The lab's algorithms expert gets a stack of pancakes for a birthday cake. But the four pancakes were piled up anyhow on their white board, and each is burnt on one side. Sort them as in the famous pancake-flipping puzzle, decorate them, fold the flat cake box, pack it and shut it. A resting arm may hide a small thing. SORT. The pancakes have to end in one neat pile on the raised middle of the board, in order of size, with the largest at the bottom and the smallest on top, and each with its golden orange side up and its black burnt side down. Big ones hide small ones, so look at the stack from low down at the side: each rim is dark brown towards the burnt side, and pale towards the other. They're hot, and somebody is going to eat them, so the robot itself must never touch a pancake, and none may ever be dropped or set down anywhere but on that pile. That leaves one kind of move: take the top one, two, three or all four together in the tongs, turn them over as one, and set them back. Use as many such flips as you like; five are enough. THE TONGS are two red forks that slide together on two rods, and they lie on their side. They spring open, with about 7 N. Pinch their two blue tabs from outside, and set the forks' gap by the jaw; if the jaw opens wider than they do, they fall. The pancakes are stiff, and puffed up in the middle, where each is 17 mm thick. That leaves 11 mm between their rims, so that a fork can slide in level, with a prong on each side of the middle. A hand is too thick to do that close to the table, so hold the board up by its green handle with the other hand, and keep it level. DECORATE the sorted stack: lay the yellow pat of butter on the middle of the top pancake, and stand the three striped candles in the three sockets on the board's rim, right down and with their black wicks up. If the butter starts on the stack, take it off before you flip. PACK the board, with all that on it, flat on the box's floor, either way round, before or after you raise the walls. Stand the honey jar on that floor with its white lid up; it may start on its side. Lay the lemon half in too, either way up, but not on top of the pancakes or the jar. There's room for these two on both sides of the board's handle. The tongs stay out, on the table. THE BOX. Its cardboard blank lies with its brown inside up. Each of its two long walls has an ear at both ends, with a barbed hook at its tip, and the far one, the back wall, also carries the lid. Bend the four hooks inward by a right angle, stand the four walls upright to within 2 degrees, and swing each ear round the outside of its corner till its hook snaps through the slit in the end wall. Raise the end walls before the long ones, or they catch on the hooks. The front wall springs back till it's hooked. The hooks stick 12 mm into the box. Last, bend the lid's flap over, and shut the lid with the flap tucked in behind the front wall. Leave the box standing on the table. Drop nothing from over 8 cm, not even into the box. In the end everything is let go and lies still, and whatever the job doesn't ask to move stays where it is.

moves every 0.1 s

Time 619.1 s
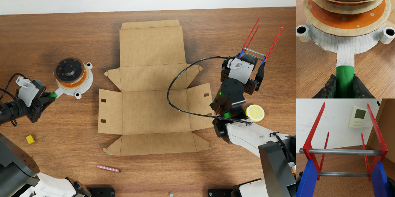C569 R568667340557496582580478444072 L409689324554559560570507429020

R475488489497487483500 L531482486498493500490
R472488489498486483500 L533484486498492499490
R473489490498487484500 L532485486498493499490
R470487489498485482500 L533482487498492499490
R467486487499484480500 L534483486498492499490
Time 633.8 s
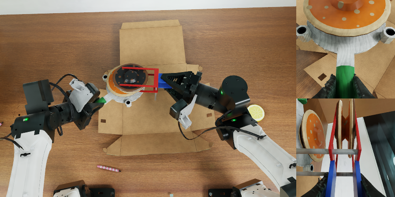C569 R509655321407501536509404526027 L452676314561560552563503422020

R494493496433494528490
R495493499429496529490
R496493501427498530490
R497492501426498530490
R497492501425499530490
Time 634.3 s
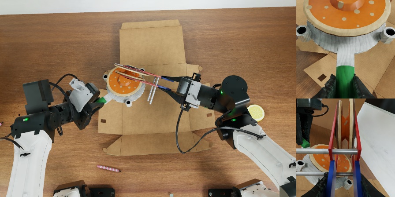C569 R508656319407499536534465587027 L452676314561560552563503422020

R497493502425499530490
R497492502425499530490
R497492502425499530490
R497492502425499530490
R497492502425499530490
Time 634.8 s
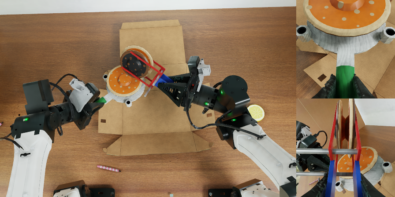C569 R508655318408500540533559574027 L452676314561560552563503422020

R497492502426499530490
R497492502426499529490
R497493502426499529490
R492493502450491520490
R487493502474483511490
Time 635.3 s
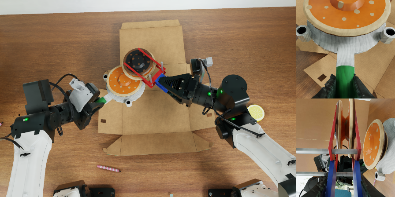C569 R507654318408504538506600505027 L452676314561560552563503422020

R483497501491476505490
R482499497500473502490
R487498494502478501490
R490499492503482501490
R491497492504485501490
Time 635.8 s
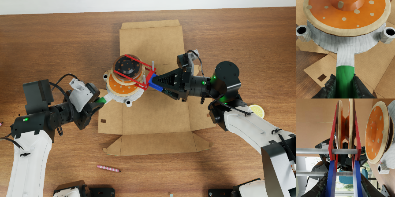C569 R503656320401502516502600501027 L452676314561560552563503422020

R491499495503487500490
R491500496503488500490
R491500496504489501490
R493500497504492501490
R495498498503494500490
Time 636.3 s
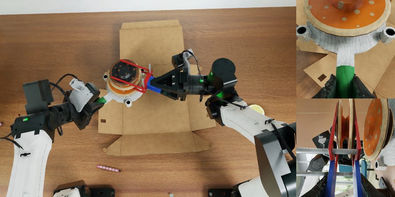C569 R502658320400502507502600501027 L452676314561560552563503422020

R497495500503496500490
R499494502503497501490
R499494502503498501490
R498494501503497501490
R498495501502497500490
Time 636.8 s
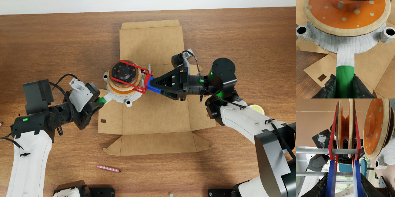C569 R502658320400502506502600502027 L452676314561560552563503422020

R498495501502497500490
R498495501502498501490
R498493501503498501490
R498494501503498501490
R498495501
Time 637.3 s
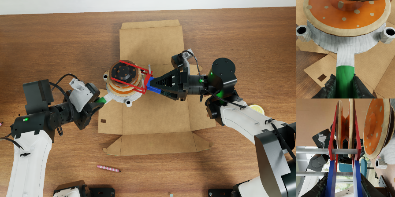C569 R502658319400502506502600502027 L452676314561560552563503422020

R498495501
R498496501
R498495501
R498496501
R498495501
R499503503499499500490 L501500500500501500490
R499509503497500499490
R499512504496500499490
R499514504496500499490
R499516504495500499490
R500512503496500499490
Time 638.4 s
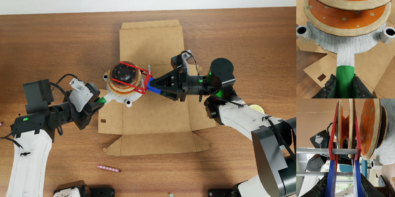C569 R502661320400503506503600499027 L452676314561560552563503422020

R498511501497499499490
R496510499497498499490
R495511498497498499490 L501499500
R495509498497498499490
R497508499
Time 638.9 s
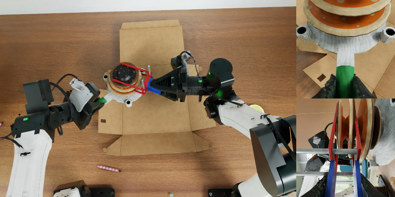C569 R502662321400504506503600497028 L452676314562560551563502422020

R499505500499499499490
R500503501
R500501501500500500490
hold
hold
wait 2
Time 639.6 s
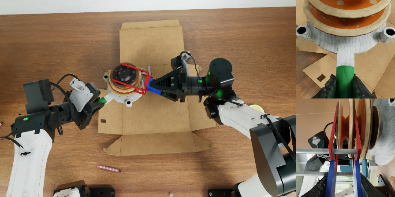C569 R502663321400504506504600496027 L452676314562560551562502422020

hold
hold
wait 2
R498503500 L498499500
R497506499498499499490 L496499501
R496507498 L495499501501499500490
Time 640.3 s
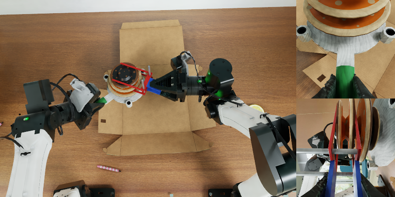C569 R502663321400504506504600497028 L452676314562560551562503422020

R496505498 L496499501
R497505498 L497499501
R499503499 L499499500
R501502500499500500490 L501499500500500499490
hold
R500502501
R500502500
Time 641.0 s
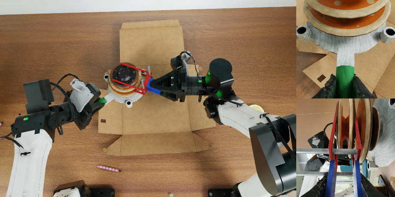C569 R502663321400504506503600496028 L452676314562560551562503421020

R500502500
R500502500
R500502500
R500502500
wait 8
R500500500
R500500500500500500514
R500500500500500500508
hold
hold
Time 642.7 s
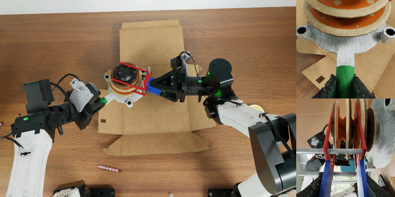C569 R502663321400504506504600495037 L453676314563559551561502421020

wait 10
R501496499
R501493499502500501500
R501493499
R501493498
R500496499
R500498499501500500500
R500498500
R500498500
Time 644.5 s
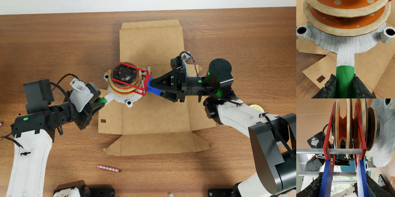C569 R502663321400504506504600495037 L453676314562559551562503421020

R500497499
R500497500
R500497499
R500497499
R500497500
R500497499
R500497500
R500497500
R500497500
R500497499
R500497499
R501494499
R501491498503500501500
R501491498503500501500
R501493499
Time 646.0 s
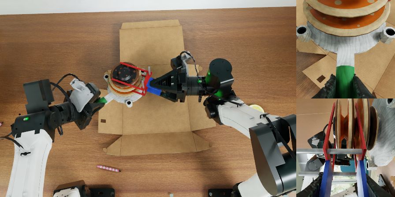C569 R502663321400504506504600495037 L453676314562559551562503421020

R500497500501500501500
R500500500
hold
R500503500
R499503500
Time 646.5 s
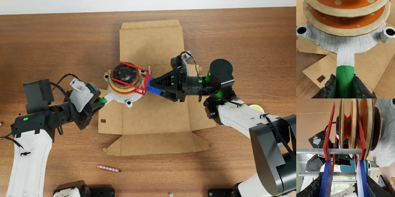C569 R502662321400503506503600497037 L453676314562559551562503421020

R499503500
R500503501
R500503501
R500503500
R500503500
R500503500
R500502501
R500502501
R500502501
R499502501
R499504501
R500505501
R500505501
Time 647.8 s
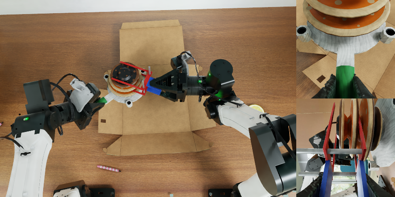C569 R502662321400503506502600498037 L453676314562559551562503421020

R500505501
R500503501
R500502500
R500502500
R500502500
R500502500
R500502500
R500502500
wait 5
L493500501500497500490
L486500502500495500490
L478500503500492500490
L476500503500491500490
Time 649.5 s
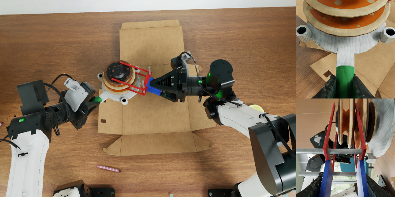C569 R502663320400503506503600497037 L448676315559559555567503426020

L474500503500490500490
L475500502500491500490
L483500501500494500490
L486500500500495500490
L486500500500495500490
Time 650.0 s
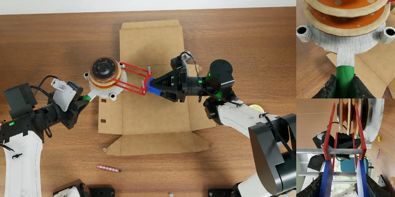C569 R502663321400503506503600497037 L440676315552559562575503434020

L485500500500495500490
L489500500500496500490
L491500500500497500490
L491500499500497500490
L490500499500496500490
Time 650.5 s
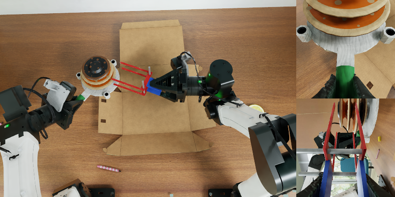C569 R502663321400503506503600497037 L435676315548559565579503439020

L493500499
L496500499
L498501499
L500501499500500500490
L503501500500501500490
L503501499
L502501499
hold
L501502500
L501502500
L501502499
L501502499
L501502500
L501502500
L501502499
L501502499
L501502499
L501502499
R502491499503501501493 L501502500
R504482497506501502493
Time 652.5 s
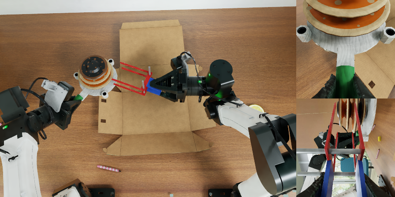C569 R502663320400503506503600496033 L434676315547559566580503440020

R503483497505501502489 L501502499
R503483497505500502491
R502488499504500501495
R502492500503500501500 L501502500
R502492500503501501500
R502492500503501501500
R502492500503501501500 L501502499
R502492500503500501500
R502492500503500501500
R502492500503500501500
R501492500503500501500
R501493500503501501500
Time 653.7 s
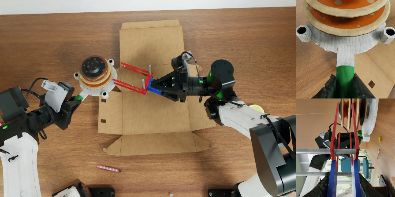C569 R502662320400503506502600497025 L434676315547559566580503440020

R501493500503501501500
R501493499
R501493499
R501493499
R501493499
R501493499
R502488497504500501500
R503483496505501502500
R502486497504501501500
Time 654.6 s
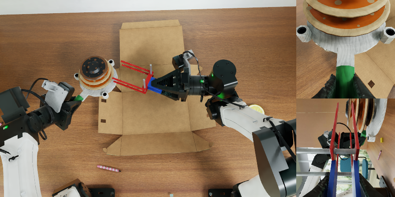C569 R503659320400501506501600501025 L434676315547559565580503440020

R501493498
R500501501
R500505502499500499500
R499508503498500499500
R499511504497500499500
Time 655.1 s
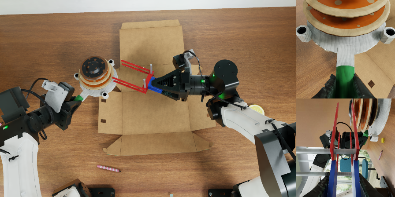C569 R503658319400501506501600501025 L434676315547559565580503440020

R499510504
R499510503
R499508503
R499508503
R499508503
R499508503
R499508503
R499508503
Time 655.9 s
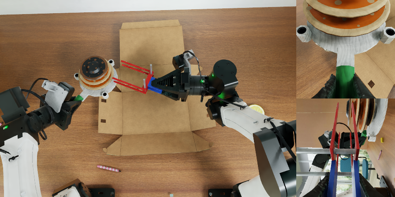C569 R503659320400501506501600500025 L434676315547559565580503440020

R499505502
R500502501
hold
hold
L506500500499503500490
L511500501499505500490
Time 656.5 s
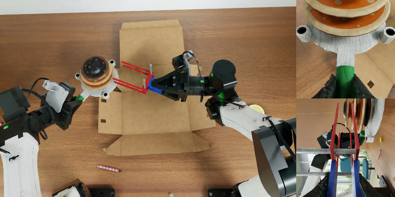C569 R503660320400502506502600499025 L436676315548559565579503438020

L518499500500507500490
L522499500499509500490
L525500499499510500490
L524499498499509500490
L516500499499506500490
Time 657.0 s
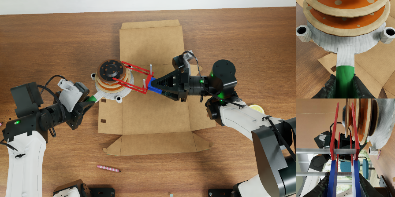C569 R503660320400502506502600498025 L445676315557559557569504428020

L512500499499505500490
L511500499499504500490
L511499499499504500490
L510500499499504500490
L506500500
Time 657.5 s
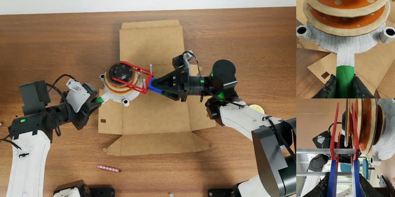C569 R503660320400502507502600498025 L450676314561559553564504423020

L505500500499502500490
L506500499499502500490
L507500499499503500490
L506500499
L503499500
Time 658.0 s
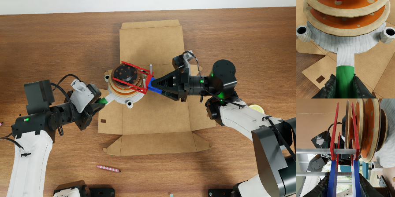C569 R503660320400502507502600499025 L453676314563559551561504421020

hold
L499500501
L498500501
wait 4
L499499501
hold
hold
L499499501
L499499501
L498499502
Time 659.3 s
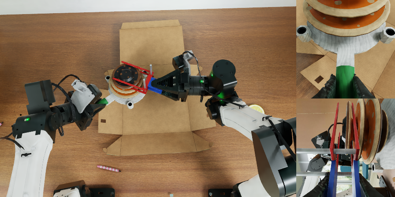C569 R503660320400502507502600499025 L453676313563559550561503420020

L498499502
L499498502
L499498502
L498498502
L499498502
L499498502
R500500500500500500493 L498498502
R500500500500500500493 L499498502
R500500500500500500487 L499498502
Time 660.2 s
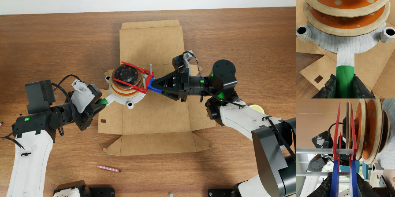C569 R503660320400502507502600499018 L453677313563560550561503420020

R500500500500500500488 L498498502
R500500500500500500491 L498498502
R500500500500500500493 L499498502
R500500500500500500495 L499498502
R500500500500500500495 L499498502
L499498502
L498498502
R500482500502501501491 L498498502
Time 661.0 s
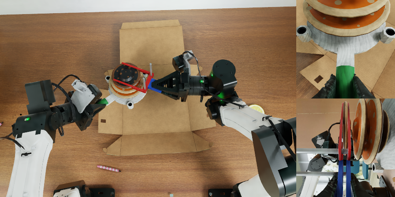C569 R503661320400502507502600499010 L453677313563560550561503420020

R501463501504501501491 L499498502
R504464495502507501491 L499498502
R507467489503514501491 L498498502
R511481490501520501491 L499498502
R513494494497523500491 L499498502
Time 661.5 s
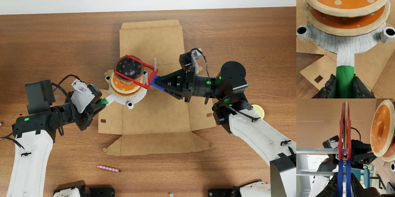C569 R505651317402501519501600500010 L453677313563560550561503420020

R513498498496524500491 L499498502
R513497498497524501491 L498498502
R509498499520517494491 L499498502
R505501501540511485491 L499498502
R502505501556506478491 L499498502
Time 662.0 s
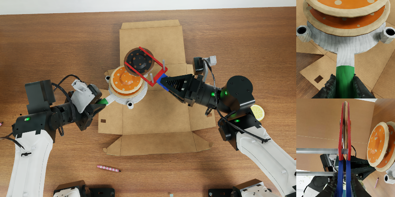C569 R508649316408501540509598519010 L453677313563560550561503420020

R500504497565504474491 L499498502
R499504495570502472491 L498498502
R499503494572501470491 L499498502
R499502494573501470491 L499498502
R499502493574501470491 L499499502
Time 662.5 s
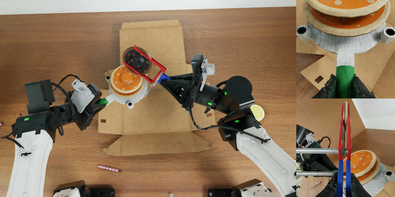C569 R509651317409497541536542583011 L453676313563559550561503420020

R498502493574500470491 L499499502
R498502493574500469491 L499499502
R498501493574500469491 L499499502
R498501493574500470491 L499499502
R498501493573500470491 L499499502
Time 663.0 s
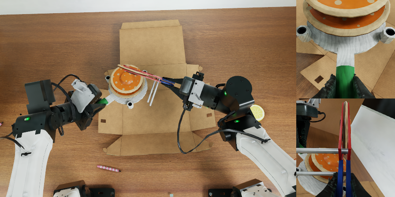C569 R509652319407497537533447579011 L453676314563559550561503420020

R499501493573500470491 L499499502
R499501493573500470491 L499499501
R499501493573500470491
R494501495553508478491
R490500497534515488491
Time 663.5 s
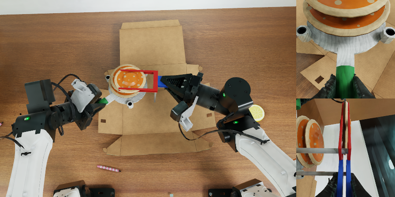C569 R508651319407498536506401511011 L453676314563559550561503420020

R489505501517520495491
R493511507507523498491
R497513510502522499491
R501511509500517500491
R503513508498514500491
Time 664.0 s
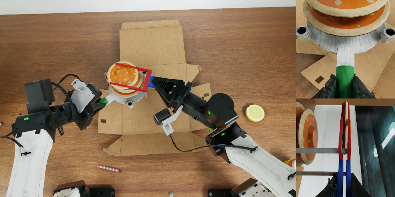C569 R503652319415495553504400496011 L453676314563559550561503420020

R501516505497512500491
R499517502497511500491
R499518502498510500491
R501515501498508500491
R502513501497506499491
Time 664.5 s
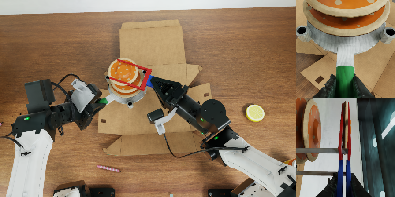C569 R502655320422494562504400495011 L453676314563559550561503420020

R502510499497503500491
R503509499497502500491
R503510500496502500491
R503510499496501500491
R503510499496501500491
R502510498496501500491
R501509497496501500491
R502509497496501500491
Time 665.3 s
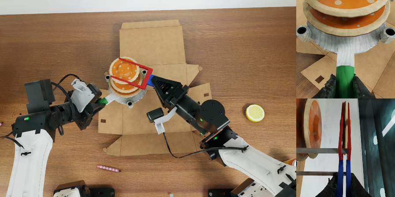C569 R502655320423494563503400495011 L453676314563560550561503421020

R503509498496501500491
R502509498496501500491
R502509498496501501491
R502509498496500500491
R502509498496501500491
R501509497496500501491
R501509497496500501491
R502509497496500500491
R502508497496500501491
R502507496496500501491
R502511495495500501491
R502513495494500502491
R503516494493500502491
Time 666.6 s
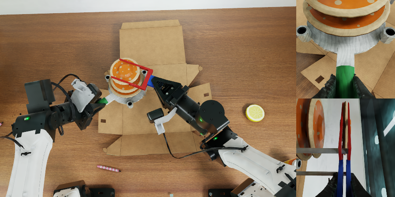C569 R503656320423495564503400496011 L453676314563560550561503421020

R503514495493500502491
R503512496494501502491
R502509497495500502491
R502509497496501501491
R502509497496501501491
